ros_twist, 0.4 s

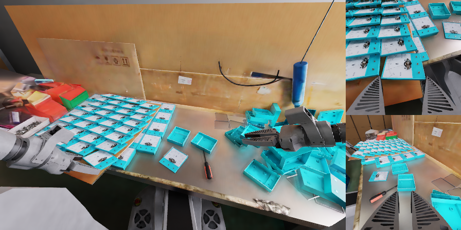R 179 -283 161, 48 65 -58, 80 -60 0, 31. L 102 368 82, 41 -25 -88, -51 -86 0, 108. Base. Camera -234 26 578, 81 0 -59, 0 -100 0

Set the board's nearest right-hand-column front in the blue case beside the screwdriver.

right_twist: {linear: {x: 0.000, y: 0.000, z: 0.000}, angular: {x: 0.00, y: 0.00, z: 0.00}}
right_gripper: {position: 0.032}
left_twist: {linear: {x: -0.036, y: 0.008, z: 0.013}, angular: {x: 0.00, y: -0.02, z: 0.00}}
left_gripper: {position: 0.098}
cmd_vel: {linear: {x: 0.000, y: 0.000}, angular: {z: 0.000}}
